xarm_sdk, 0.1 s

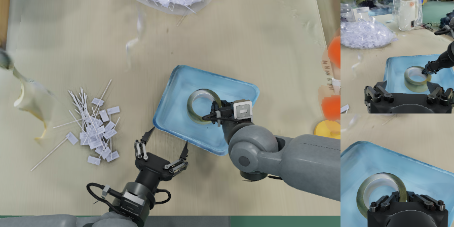R 532 -137 48, 57 10 -82, 17 -98 0, 19. L 408 6 172, 79 -35 -50, -40 -92 0, 89. Camera 296 3 853, 24 0 -97, 0 -100 -1
right.set_servo_cartesian([531.9, -137.4, 48.1, 179.8, -35.2, 10.2])
right.set_gripper_position(176)
left.set_servo_cartesian([408.4, 6.4, 172.3, -179.5, -59.9, -24.2])
left.set_gripper_position(845)

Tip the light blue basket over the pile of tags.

right.set_servo_cartesian([530.6, -137.6, 44.6, 179.9, -35.1, 10.2])
right.set_gripper_position(474)
left.set_servo_cartesian([408.5, 6.6, 172.1, -179.4, -59.9, -24.3])
left.set_gripper_position(850)
